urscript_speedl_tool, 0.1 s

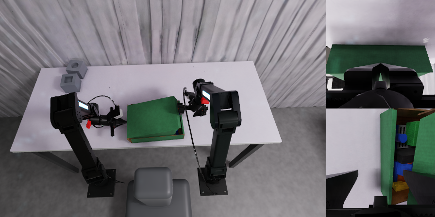R 117 921 492, -32 95 -3, -94 -33 -8, 84. L -224 951 462, 84 52 14, -16 -1 99, 0. Camera 1004, -1 87 50, 100 2 0

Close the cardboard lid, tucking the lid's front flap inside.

speedl(in_tool([-0.001, 0.007, 0.000, -0.06, 0.00, 0.02]), a=5) # right
rq_move(0) # right
speedl(in_tool([0.000, 0.000, 0.000, 0.00, 0.00, 0.00]), a=5) # left
rq_move(255) # left
